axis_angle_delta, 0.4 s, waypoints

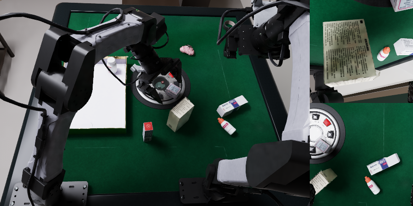R 277 -278 300, 46 -1 -89, -1 -100 0, 94. L 281 -108 124, -37 -55 -75, 70 -69 16, 94. Camera -121 -1 704, 52 -9 -85, -5 -100 7

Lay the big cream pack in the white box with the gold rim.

left position: -1.0 -1.0 -0.1; rotation: -0.17 0.98 0.00 4.1
